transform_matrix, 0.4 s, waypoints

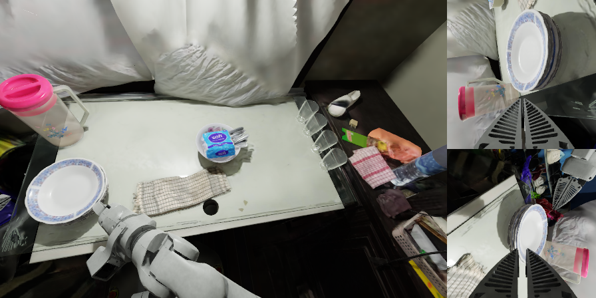R 398 117 132, 53 59 -61, 35 50 79, 14. L 461 376 117, 79 -36 -50, -45 21 -87, 2. Base. Camera 223 -117 729, 47 -21 -86, -18 -97 14
right matrix: -0.770 0.349 0.534 0.398 0.635 0.499 0.590 0.117 -0.061 0.793 -0.606 0.132; gripper: 0.014
left matrix: -0.420 -0.455 0.786 0.461 -0.908 0.210 -0.363 0.376 0.000 -0.865 -0.501 0.117; gripper: 0.002
base: 0.000 0.000 0.000

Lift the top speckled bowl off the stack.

right matrix: -0.791 0.325 0.518 0.396 0.606 0.532 0.591 0.123 -0.083 0.782 -0.618 0.131; gripper: 0.015
left matrix: -0.419 -0.455 0.785 0.461 -0.908 0.210 -0.363 0.376 0.001 -0.865 -0.501 0.117
